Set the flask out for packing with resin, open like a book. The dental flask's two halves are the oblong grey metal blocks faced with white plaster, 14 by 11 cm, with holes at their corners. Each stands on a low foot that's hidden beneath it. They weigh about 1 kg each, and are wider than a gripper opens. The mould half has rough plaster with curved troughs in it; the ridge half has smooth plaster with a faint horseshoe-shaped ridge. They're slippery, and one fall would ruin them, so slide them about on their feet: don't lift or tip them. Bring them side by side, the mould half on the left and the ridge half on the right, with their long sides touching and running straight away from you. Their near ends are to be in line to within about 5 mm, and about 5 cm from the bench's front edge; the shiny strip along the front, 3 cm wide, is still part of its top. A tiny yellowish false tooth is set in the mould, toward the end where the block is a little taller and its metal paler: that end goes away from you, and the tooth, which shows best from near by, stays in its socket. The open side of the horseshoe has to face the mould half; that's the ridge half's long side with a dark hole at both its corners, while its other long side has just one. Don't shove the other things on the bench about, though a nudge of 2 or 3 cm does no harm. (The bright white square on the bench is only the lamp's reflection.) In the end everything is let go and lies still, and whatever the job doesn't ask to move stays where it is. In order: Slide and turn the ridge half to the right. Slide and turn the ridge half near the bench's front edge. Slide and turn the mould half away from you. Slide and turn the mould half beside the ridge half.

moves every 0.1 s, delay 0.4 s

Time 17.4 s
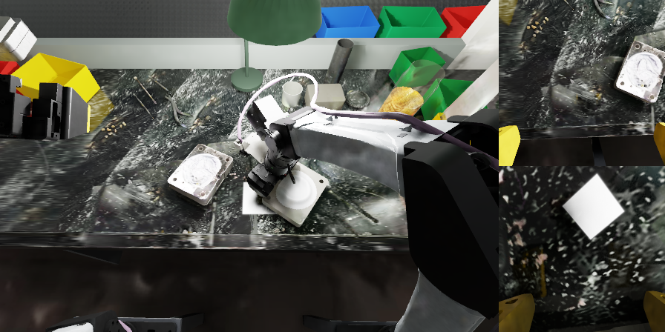C560 R514637325490598519564492576074 L431562310502588548600500495094

R498500504
R498500504
R498500504
R498500504
R498500503
R500500498502496500500
R502500493502492499500
R504501487503486498500
R507500481503481497500
R510498478503477495500
R511496479503476495500
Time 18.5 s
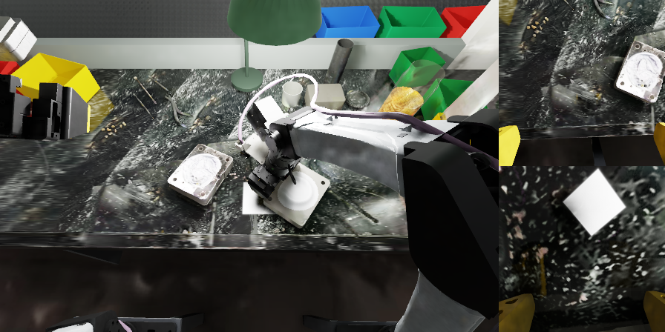C560 R514638324491598518564492576074 L431562310502588548600500495094

R512496480503474495500
R513496481503473495500
R514496482503472495500
R514496484502473495500
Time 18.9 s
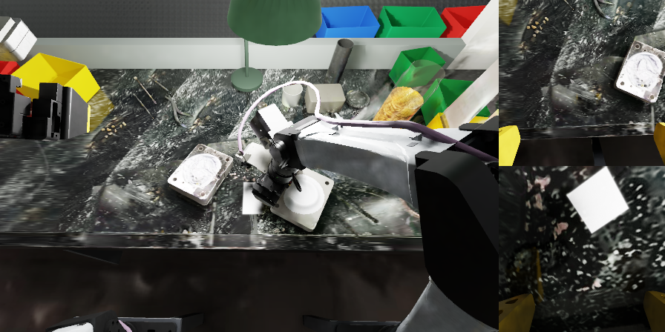C560 R516638320491598518555490583074 L431562310502588548600500495094

R510496489502478496500
R511496493502483497500
R512496495502486498500
R514496496502488498500
